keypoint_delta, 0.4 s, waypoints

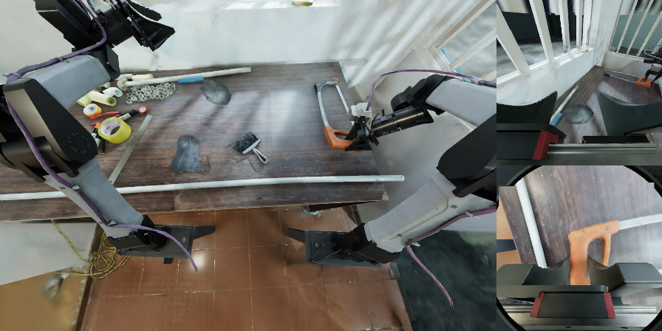R 363 509 269, -65 76 2, 16 11 98, 37. L -248 262 532, 80 -11 59, 59 -3 -81, 87. Camera 571, -1 94 34, 100 1 0

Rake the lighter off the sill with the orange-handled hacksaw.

R502469502507505557496493484 L501499499499502503497501501
